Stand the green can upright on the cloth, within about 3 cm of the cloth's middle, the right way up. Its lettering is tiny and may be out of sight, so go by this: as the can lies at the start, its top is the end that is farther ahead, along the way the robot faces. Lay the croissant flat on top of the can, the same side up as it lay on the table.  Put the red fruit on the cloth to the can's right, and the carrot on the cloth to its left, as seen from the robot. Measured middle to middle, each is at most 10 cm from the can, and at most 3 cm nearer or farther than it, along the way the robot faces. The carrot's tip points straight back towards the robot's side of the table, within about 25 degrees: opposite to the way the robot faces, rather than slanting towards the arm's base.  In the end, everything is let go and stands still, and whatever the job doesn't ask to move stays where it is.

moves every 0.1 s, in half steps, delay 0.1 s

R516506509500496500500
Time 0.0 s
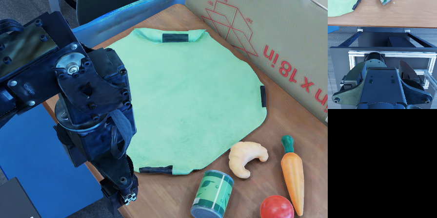C554 R484590297503600499437503578051

R526514518501492502500
R540522527500482504500
R548526531498476505500
R554528535500476504500
R557530536500478504500
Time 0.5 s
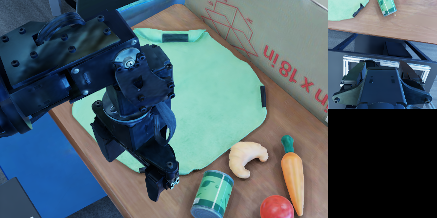C554 R493595302504600498427504568051

R551528534500482506500
R551528534500482506500
R554530535500480504500
R554532535500482504500
R552534536500482506500
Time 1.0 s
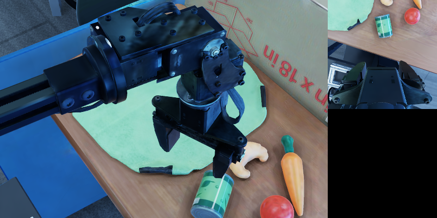C554 R507601310503600497414504552051

R555534537502482506500
R554534535501484504500
R551538534501484504500
R551540534500482504500
R551540534500484506500
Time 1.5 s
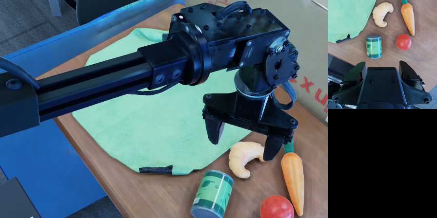C554 R521609319503600497407503535051

R551544532502484506500
R548548531501482504500
R546546530500484504500
R545550528501482504500
R542554527501478504500
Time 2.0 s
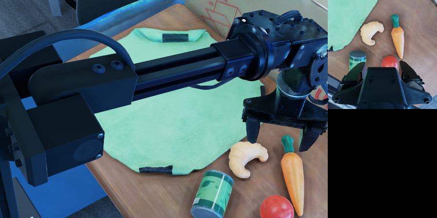C554 R534619326502600497402502518051

R527542520502486506500
R520538514502486506500
R518538513501482504500
R514534510501488504500
R507532506501490504500
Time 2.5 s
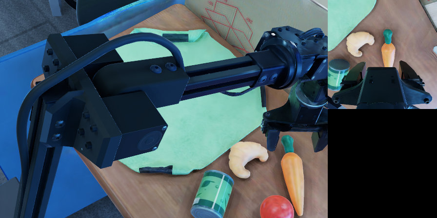C554 R541629331501600497400501500051

R505526507501490502500
R502522506501492502500
R501520504501494504500
R500518504
R499518503
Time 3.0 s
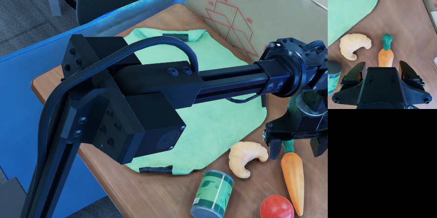C554 R543634331500600497400500492051

R498516501
R496518501501500504500
R496514501
R496508501
R496504501
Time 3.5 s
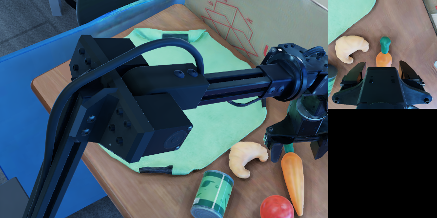C554 R544637332501600497400500490051

R496504501
R496504501
R497504499
hold
hold
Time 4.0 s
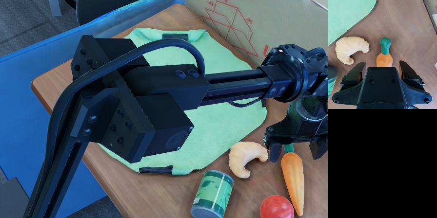C554 R543637332500600498400500491051

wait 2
R502512495500504500500
R507522491499506498500
R505520490500506500500
R502518493
R499518496
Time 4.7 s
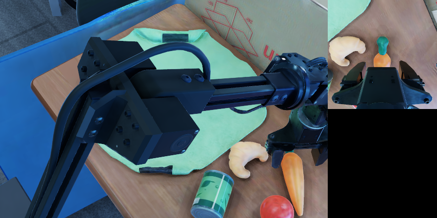C554 R545640331501600499400501493051

R497520499
R497516499
R497516499
R497516499
R497518499
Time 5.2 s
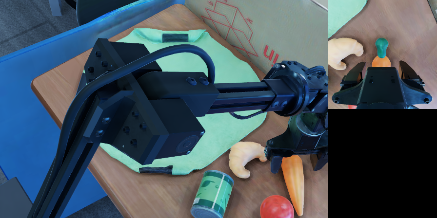C554 R545643331501600499400501493051

R497514499
R497508499
hold
hold
hold
R499502498500502500460
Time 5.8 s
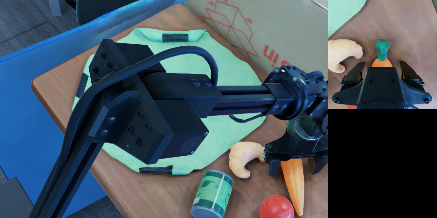C554 R545645331501600499400501493051

R500500500500502500460
R498500501498500501462
R500500500500500500473
R500500500500502500474
R500500500500502500474
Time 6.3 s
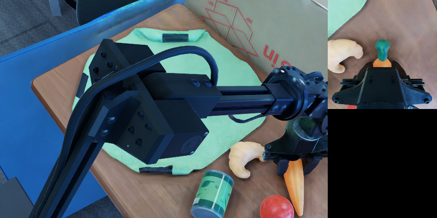C554 R545646331501600499400501493026

R500482500
R500464500
R494446511499504498490
R484434521501510497490
R472440539502512495490
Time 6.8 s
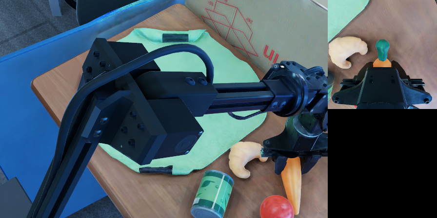C554 R543641330498600498400498499026

R460452547500516496490
R454464554501512497490
R452472555501510497490
R448480554499512498490
R444482556500512500490
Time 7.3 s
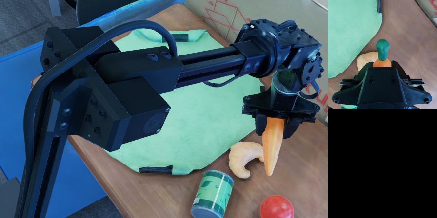C554 R535632340501600500401501516026

R442486556500510500490
R442488556499510498490
R442490554499510498490
R442492554500510500490
R442492554500510500490
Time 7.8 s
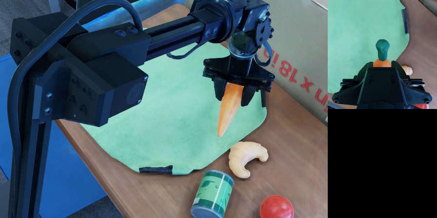C554 R522631354500600500405500531026

R444492556501512497490
R444496556499512498490
R443498558499512498490
R445502557499510498490
R442506556499512498490
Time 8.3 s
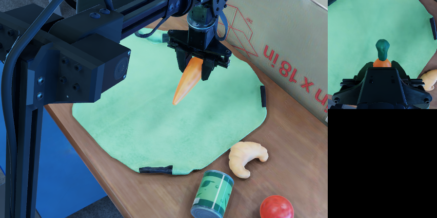C554 R508631366500600500411500546026

R444508556499516498490
R448508550500514500490
R450514549500518500490
R453518546499526498490
R466514530499514498490
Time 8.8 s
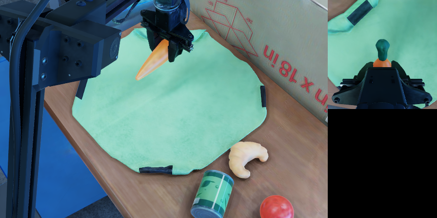C554 R497634378500600500422500563026

R473516523499516498490
R479518523501526497490
R484516519501516497490
R488516513502508499490
R492516514504506499490
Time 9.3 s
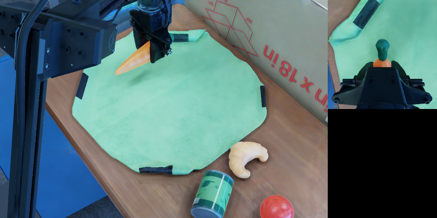C554 R491639382499600497435501576026

R494516511501506497490
R493514509501506497490
R495510508
R496510506
R497512503
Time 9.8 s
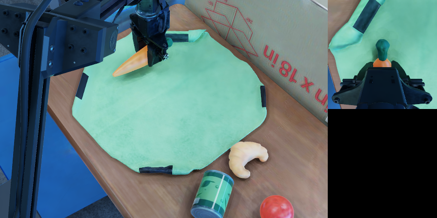C554 R491643384499600499439501579026

R498512505
R497506503
R497502503
R497498503
R497498503
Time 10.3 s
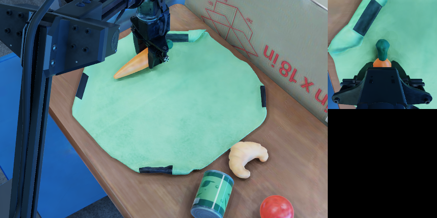C554 R491645384500600499439500579026

R497498503
R496500501
R497498503
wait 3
R500498500500500500526
R500498500500500500526
R500500500500500500521
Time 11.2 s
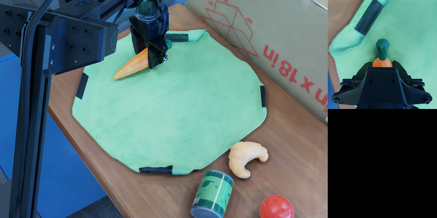C554 R490645384500600499438500579038

hold
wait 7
R500482500
R502462499
R505446492
R510430488
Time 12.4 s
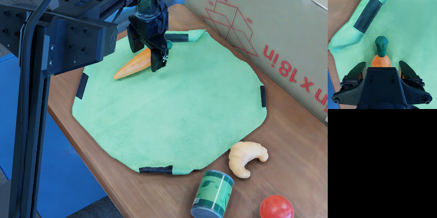C554 R490641383500600498439501579050

R525436469504496500500
R536452454
R536462448
R544476441500500500500
R545482433
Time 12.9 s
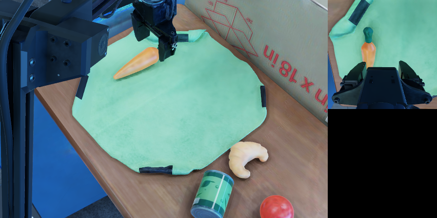C554 R494630376501600500435500576050

R545484432501498502500
R547486433
R548490435
R547494433
R547496433
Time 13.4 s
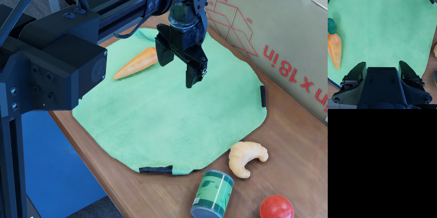C554 R504628360500600498433501574050

R545496432
R545496432502506499500
R529498457
R529498457
R535500446501502502500
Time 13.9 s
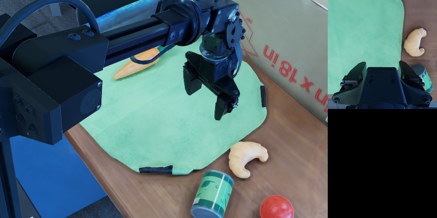C554 R513627346500600498434501575050

R543498434503506501500
R530498454503506501500
R528498455503508501500
R533500447
R539500434500506500500
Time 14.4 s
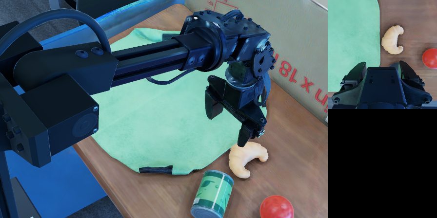C554 R521627335499600498436501577050

R544500430502506499500
R542502430
R533502447
R528506455503500501500
R525510458503494501500
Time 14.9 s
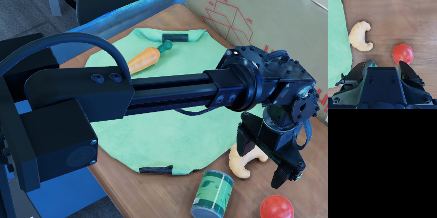C554 R530627321499600499437501577050

R522508464502496499500
R517512472501496502500
R513516478501494502500
R512516480
R511512483502498499500
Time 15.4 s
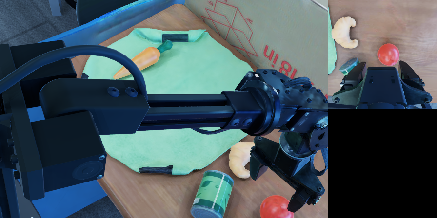C554 R534630314499600499432500573050

R506514489
R503516492
R502518495501498502500
R502520493
R500514496
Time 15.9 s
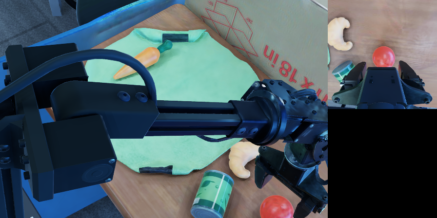C554 R536632313501600499431501572050

R498508494
R500504496
R500504496
R500502496
R500502496
R499504498
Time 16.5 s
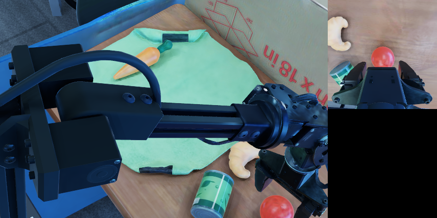C554 R536633312500600499431501572050

hold
hold
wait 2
R501516497
R501530497
R499524496
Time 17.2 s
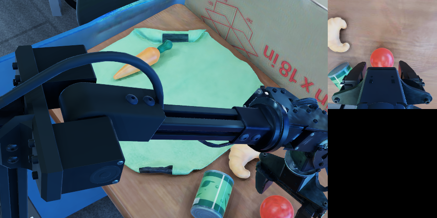C554 R536635312500600500431500572050

R497520499
R500520500
R500520500
R500516500
R500514500
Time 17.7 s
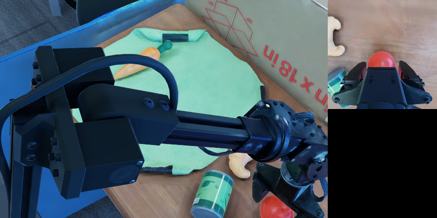C554 R536640312500600500431500572050

R498514501
R498516501
R498516501
R498508501
hold
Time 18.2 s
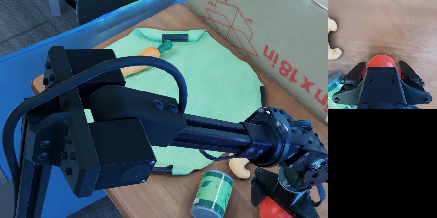C554 R536644312500600500431500572050

hold
hold
R500500500500502500460
R500500500500502500460
R500500500500500500460
